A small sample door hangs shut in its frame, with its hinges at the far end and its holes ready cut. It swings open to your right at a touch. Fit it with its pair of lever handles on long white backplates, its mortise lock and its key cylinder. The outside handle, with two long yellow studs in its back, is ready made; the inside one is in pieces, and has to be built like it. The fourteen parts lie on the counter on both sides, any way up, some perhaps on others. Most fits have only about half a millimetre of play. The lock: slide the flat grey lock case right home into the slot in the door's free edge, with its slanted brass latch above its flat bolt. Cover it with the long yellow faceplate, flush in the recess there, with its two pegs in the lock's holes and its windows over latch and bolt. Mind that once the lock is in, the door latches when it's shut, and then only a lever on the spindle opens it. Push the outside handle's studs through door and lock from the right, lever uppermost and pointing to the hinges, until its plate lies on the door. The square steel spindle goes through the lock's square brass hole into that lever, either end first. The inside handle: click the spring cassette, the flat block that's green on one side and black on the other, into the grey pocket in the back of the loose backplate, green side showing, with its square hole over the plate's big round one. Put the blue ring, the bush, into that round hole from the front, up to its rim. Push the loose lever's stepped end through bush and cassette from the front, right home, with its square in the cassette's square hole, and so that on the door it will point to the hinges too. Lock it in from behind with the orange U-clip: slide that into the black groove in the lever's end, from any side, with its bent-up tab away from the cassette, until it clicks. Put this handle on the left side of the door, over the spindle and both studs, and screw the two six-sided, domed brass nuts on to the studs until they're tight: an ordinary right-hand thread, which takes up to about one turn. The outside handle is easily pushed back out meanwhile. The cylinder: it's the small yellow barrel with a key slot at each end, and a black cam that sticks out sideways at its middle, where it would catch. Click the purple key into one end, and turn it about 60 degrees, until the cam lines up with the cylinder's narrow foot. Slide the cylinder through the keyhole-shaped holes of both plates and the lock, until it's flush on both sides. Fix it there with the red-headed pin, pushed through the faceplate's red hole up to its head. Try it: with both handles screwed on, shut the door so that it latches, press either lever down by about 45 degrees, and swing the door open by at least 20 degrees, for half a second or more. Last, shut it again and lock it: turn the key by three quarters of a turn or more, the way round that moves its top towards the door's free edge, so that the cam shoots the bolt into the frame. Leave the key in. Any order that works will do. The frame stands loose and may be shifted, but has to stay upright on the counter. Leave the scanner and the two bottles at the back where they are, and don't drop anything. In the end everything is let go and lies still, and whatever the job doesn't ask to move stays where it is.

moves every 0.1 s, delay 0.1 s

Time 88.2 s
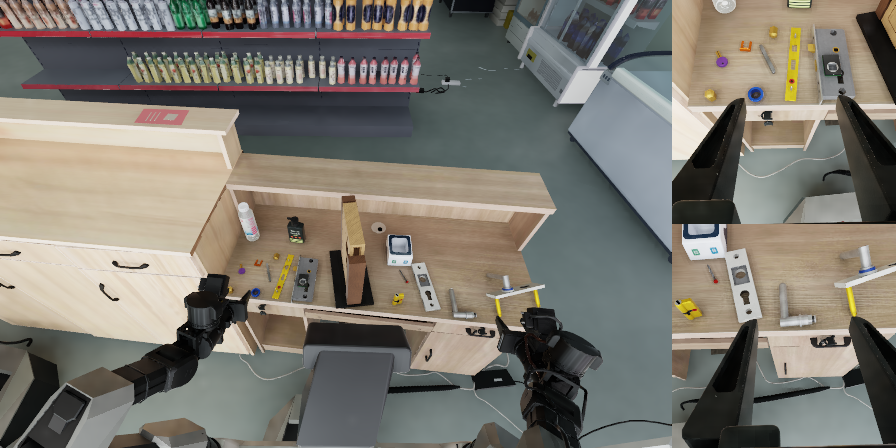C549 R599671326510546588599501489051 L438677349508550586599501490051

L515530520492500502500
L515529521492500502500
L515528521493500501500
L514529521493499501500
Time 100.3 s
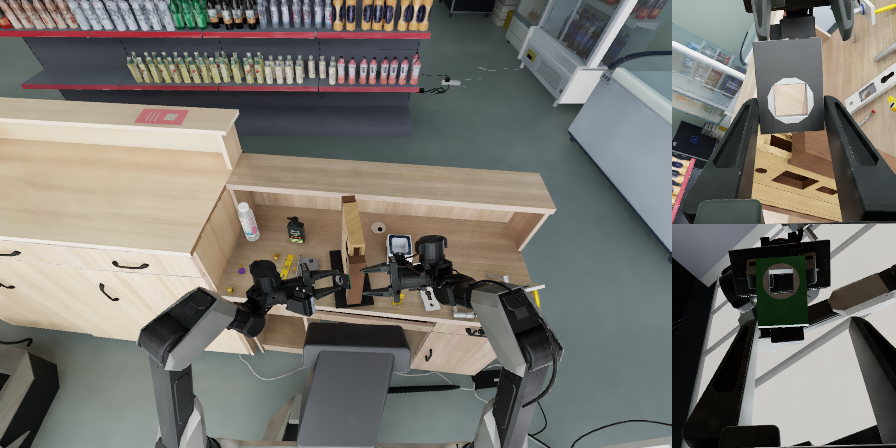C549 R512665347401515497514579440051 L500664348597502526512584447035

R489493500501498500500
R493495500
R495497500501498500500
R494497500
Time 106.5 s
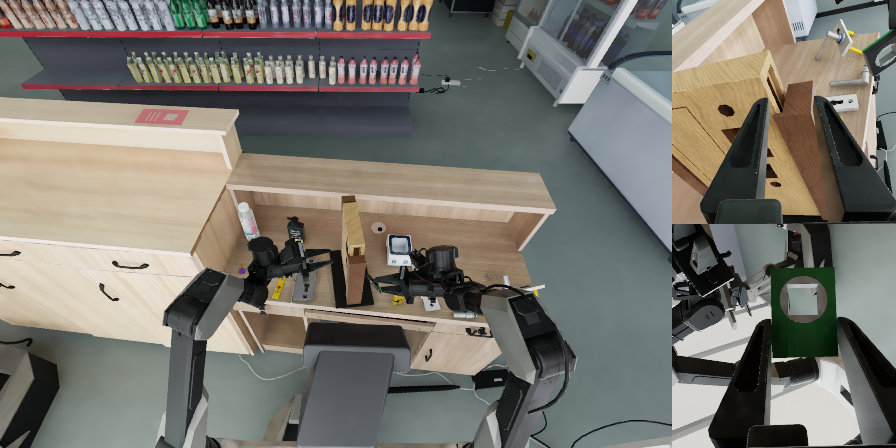C549 R526681354413541526538591485036 L495670371596502527526526407024

R522523517509504489490 L500503520487499495495
R518520514506504492490 L499503517490499496500
R518521513505503492490 L500505517489499497494
R522524516508503489490 L501504520486499496495
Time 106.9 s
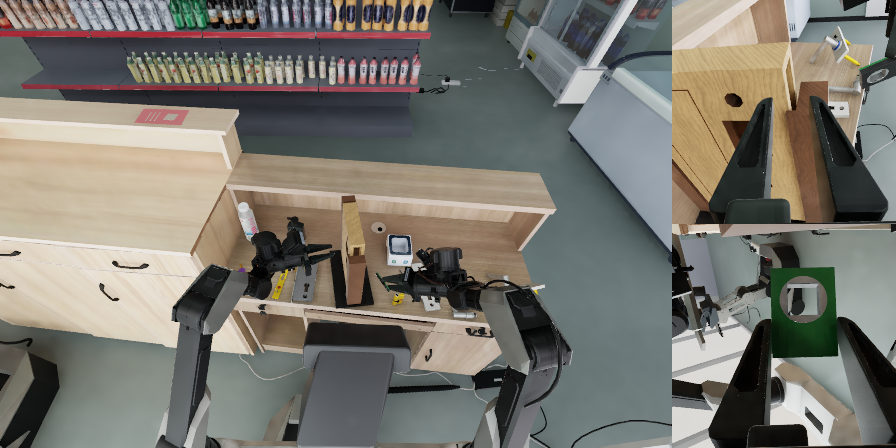C549 R534690361421550536552585495036 L496671378596502528528505404016

R518519513506504492490 L500502517491499497500
R518520513506504492490 L499504517490499497495
R522524515509503490490 L500503519486499495495
R519520513506503492490 L499503517490499496500
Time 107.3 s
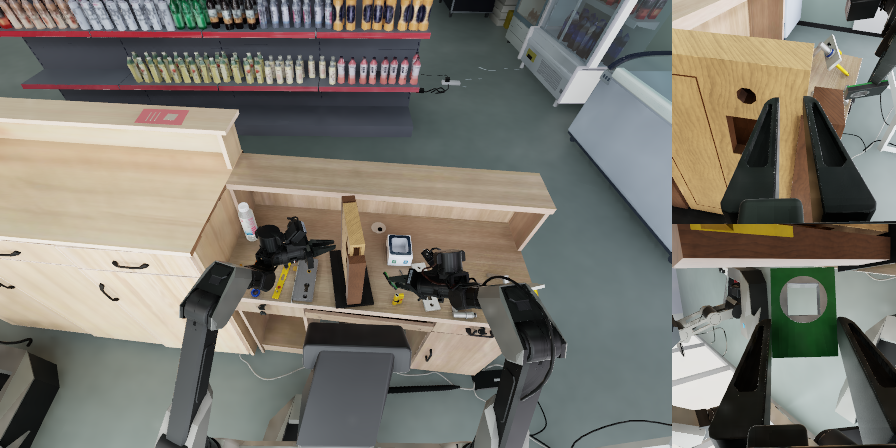C549 R540696366429554544561579502036 L497671383596502529529489405010

R519522512505504492490 L500504517490499497500
R521523516508504490490 L500503520487499496500
R518521512506503492490 L499502516491499496500
R519522511506503492490 L499503517490499496490
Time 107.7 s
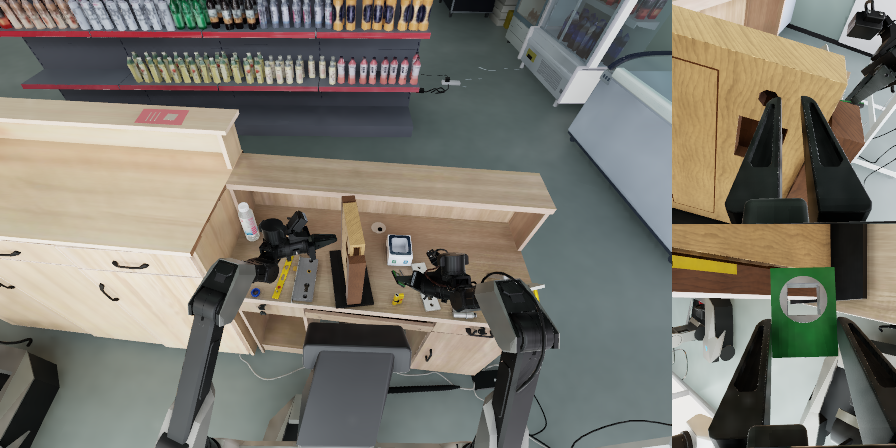C549 R547704371437558552571570506036 L498673390596502529529473408010

R522524515508504490490 L500504519486499496490
R518521511505504492490 L499503516490498497500
R518523511505503492490 L498501508497499499500
R522525515508503490490 L498500504
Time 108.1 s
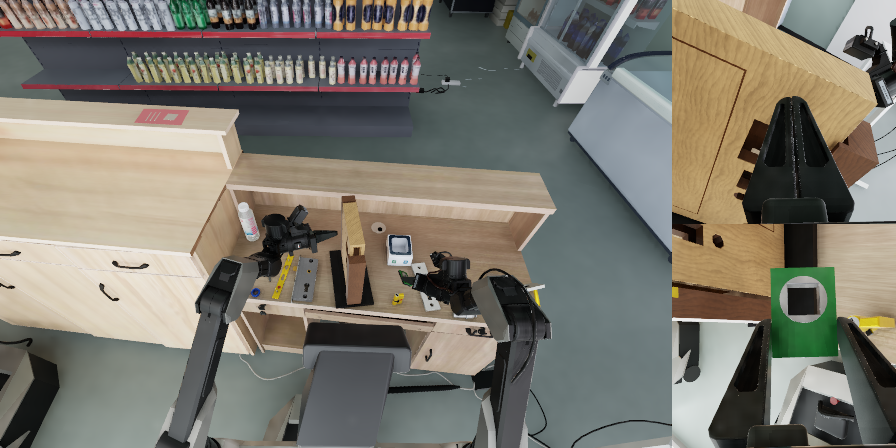C549 R555712377449559563581558512036 L498674394595502530528460413000

R519522511506503492490 L498500503
R519524510505504492490 L498500502
R522525514508504490490 L498501502
R518522511506503492490 L498500501
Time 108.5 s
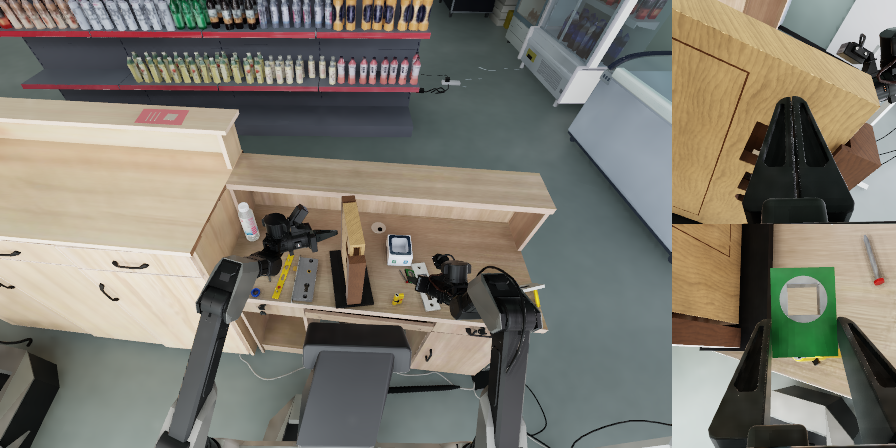C549 R562719382459557571588545514036 L498674395595502530528460413000

R519525510505503492490 L498500501
R522524515508503490490
R519521512506503492490
R519523511505504492490
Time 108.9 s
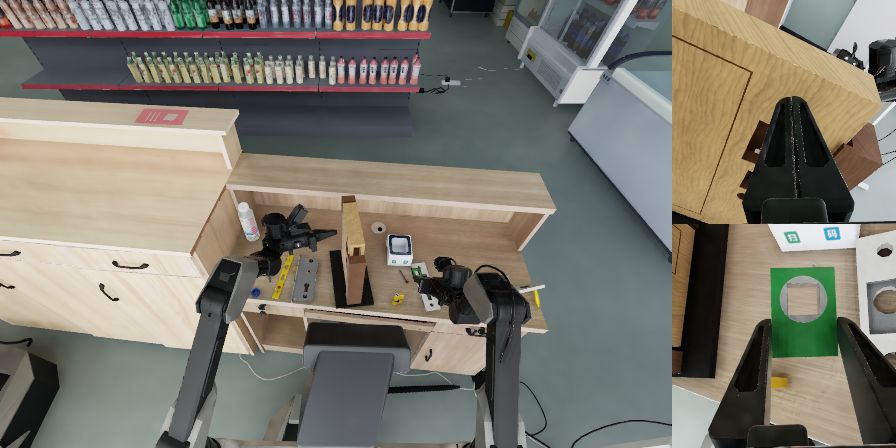C549 R568726386468555577593534514036 L498674395595502530529460413000

R519521513507504491490
R519521512506503492490
R512516506502502496490
R510513506503502497490
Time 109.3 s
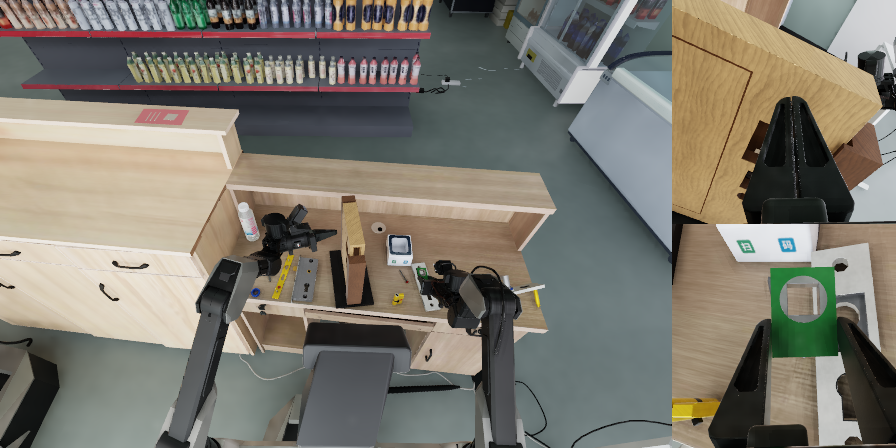C549 R574732390476552582596524513036 L498674395595502530529460413000

R510509507504502496490
R511511506503502496490
R509510505503501497490
R507506504502501498490
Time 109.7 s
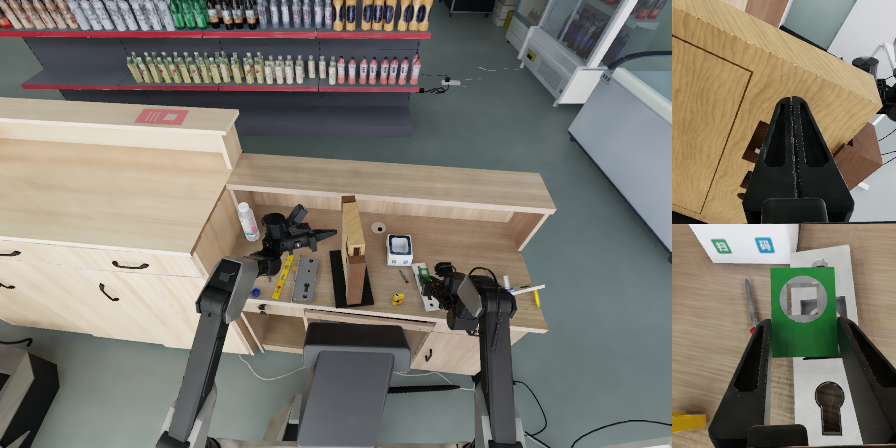C549 R577736393480549585598518513036 L498674395595502530529460413000

R506506503501501498490
R506505504502501497490
R506504504
R505505502
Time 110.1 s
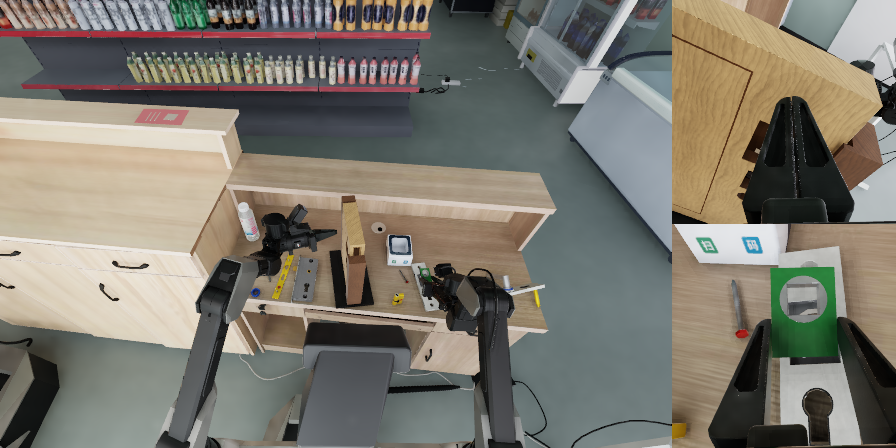C549 R578737393481548585598515513036 L498674395595502530529460413000

R504506502
R503505501
R503503501
R503500501
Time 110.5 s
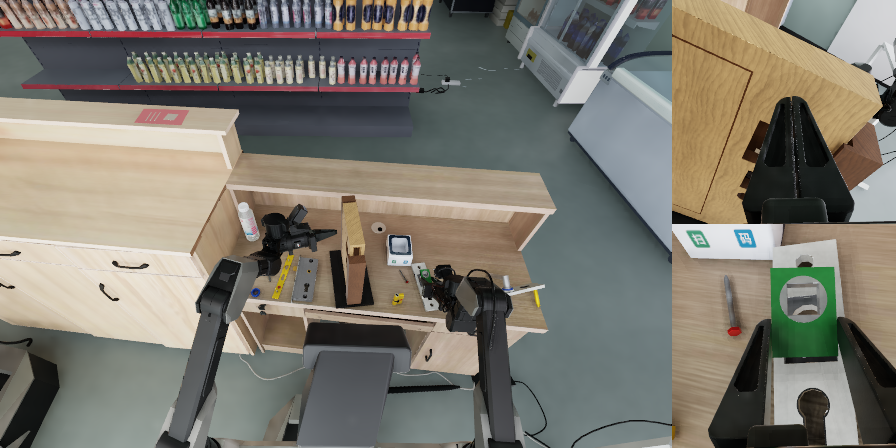C549 R578739393482549585598515512036 L498674395595502530529460413000

R502498502
R502498501
R502498501
R502499501
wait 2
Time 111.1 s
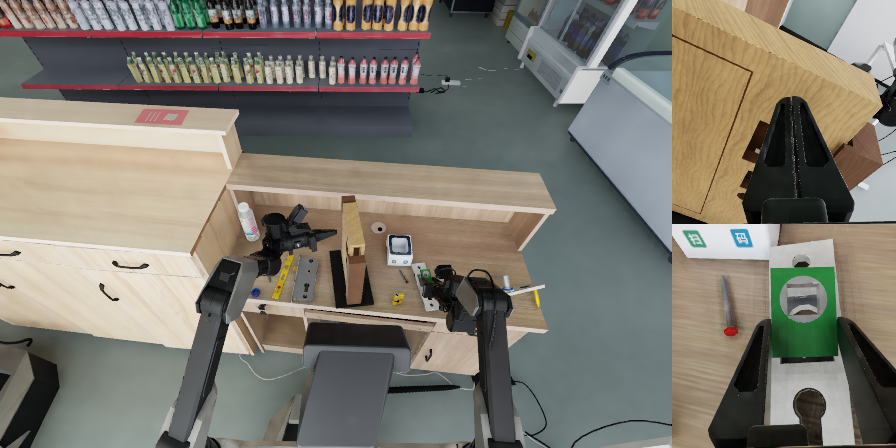C549 R579739394482548586598515512036 L498674395595502530529460413000

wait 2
R498503501
R496505501
R496507500498499500490
R496509500
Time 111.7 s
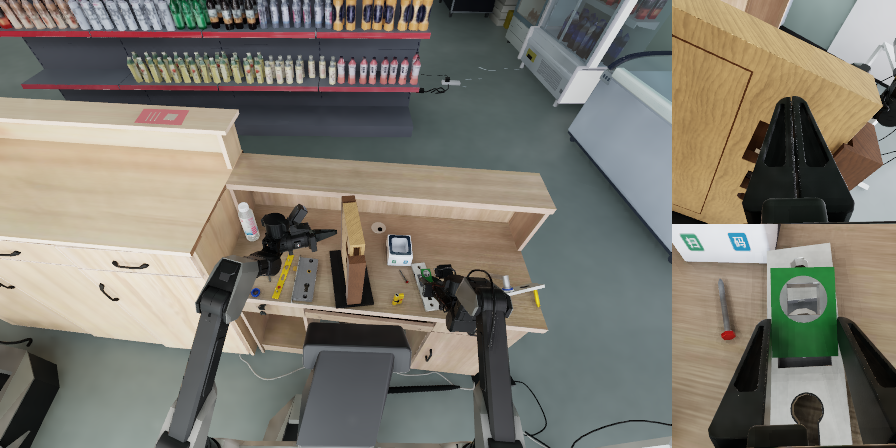C549 R579740394483548586598515512036 L498674395595502530529460413000

R496508501
R496507500
R496507499
R497507499
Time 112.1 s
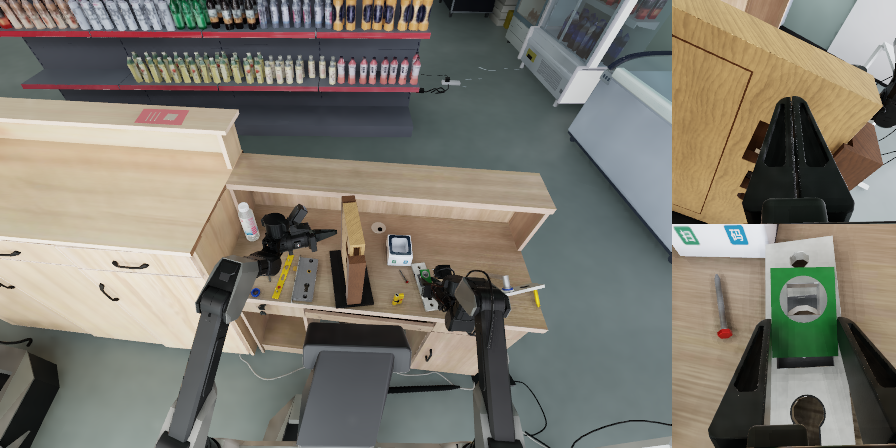C549 R579742395482549585598515512036 L498674395595502530529460413000

R497506499
R497504499
R497502500
R497501500
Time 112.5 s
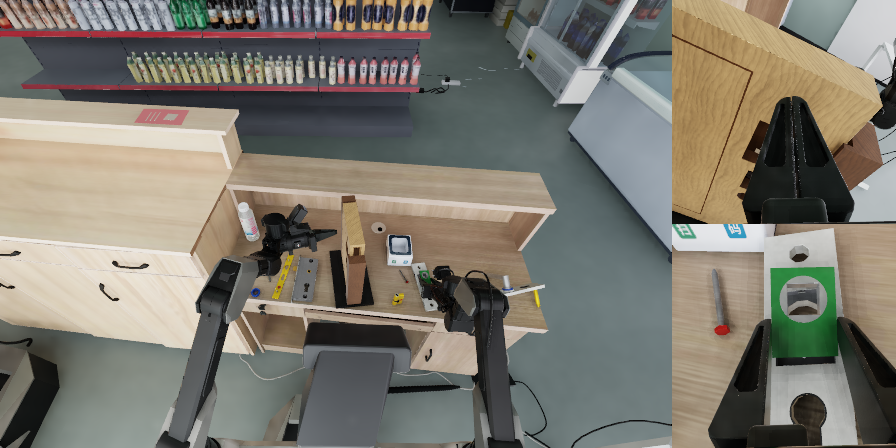C549 R579743395482549585598515512036 L498674395595502530529460413000

R497501499
R498502499
R499501499
hold
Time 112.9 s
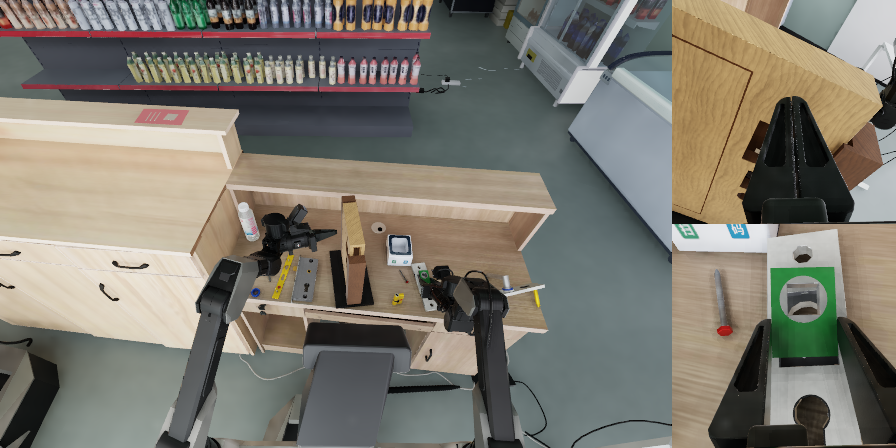C549 R578743395482549585598515512036 L498674395595502530529460413000

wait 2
R500502500
R500505500
R500507499
R500507500
R502505499
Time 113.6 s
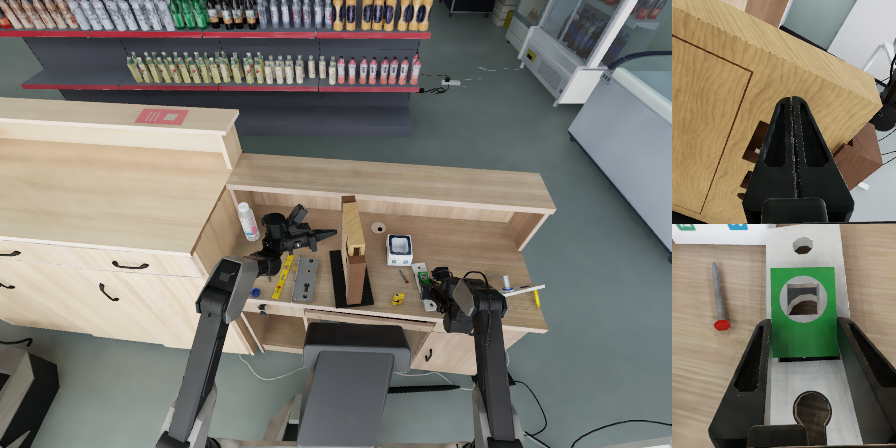C549 R578745394482549585598515512036 L498674395595502530529460413000

R504503497
R506502496499501499490
R507501497498501498490
R505500499496500496490
